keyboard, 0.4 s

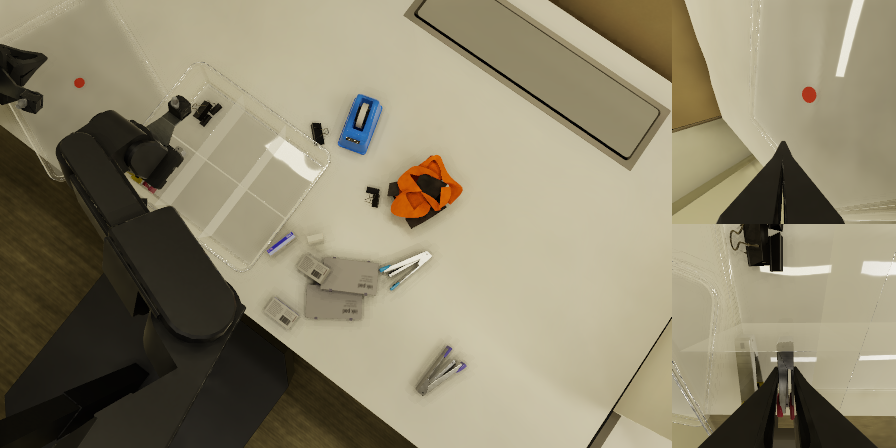R -294 800 199, 2 100 3, 80 0 -59, 16. L -515 779 386, 42 71 56, -43 70 -57, 0. Camera 832, 0 99 12, 100 0 0

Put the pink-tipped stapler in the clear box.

R> f3 x14
